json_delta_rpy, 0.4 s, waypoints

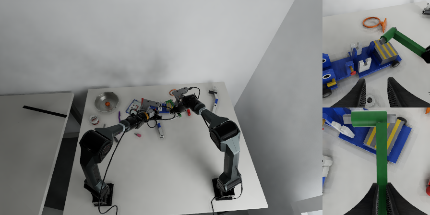R 424 -105 102, 33 20 -92, 42 -91 -5, 11. L 405 29 126, 67 -45 -59, -44 -88 17, 28. Camera -187 15 1029, 57 -2 -82, -4 -100 -1

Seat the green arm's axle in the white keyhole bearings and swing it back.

{"right": {"position": {"x": 35.8, "y": 41.6, "z": 38.2}, "rotation": {"roll": 5.1, "pitch": -0.6, "yaw": 8.4}, "grip": 0.00}, "left": {"position": {"x": 0.7, "y": 6.7, "z": 13.8}, "rotation": {"roll": 17.0, "pitch": -19.9, "yaw": -17.3}, "grip": 0.28}}
